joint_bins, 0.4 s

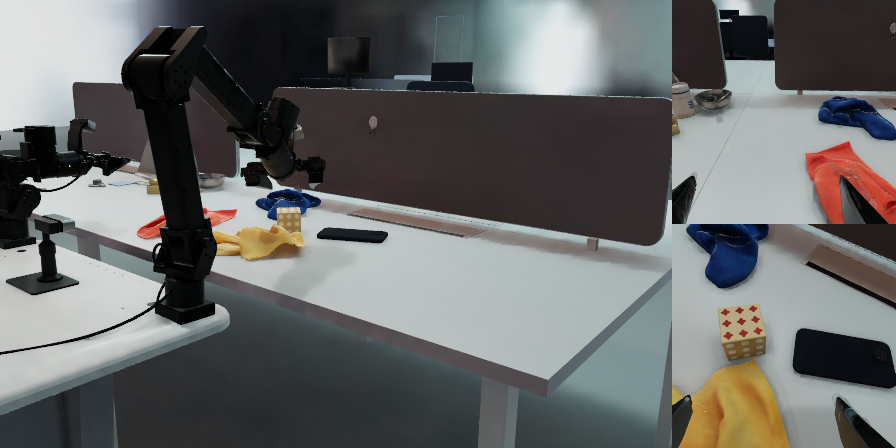R joints 14 75 44 -1 -11 -16, 378 -168 136, 72 40 -57, 53 -84 8, 88. L joints 1 1 0 4 1 0, 246 294 163, 100 -1 -1, -1 -100 1, 88. Camera -553 -1076 373, 74 63 -24, 64 -76 0

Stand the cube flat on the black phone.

133 165 168 97 120 117 255 128 128 128 128 128 128 255
